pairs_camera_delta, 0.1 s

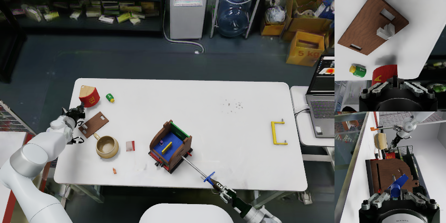R 194 304 1229, -73 -60 34, 4 -53 -85, 20. L -433 -29 1442, 6 -43 90, -100 -6 4, 9. Camera 1338, -2 -46 -89

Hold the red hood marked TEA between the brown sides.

R: position x=+0 y=+0 z=+0 rotation rx=+0.0 ry=-0.1 rz=+0.1 grip=-20 | L: position x=+11 y=-4 z=-34 rotation rx=-1.5 ry=+3.0 rz=-1.0 grip=-9
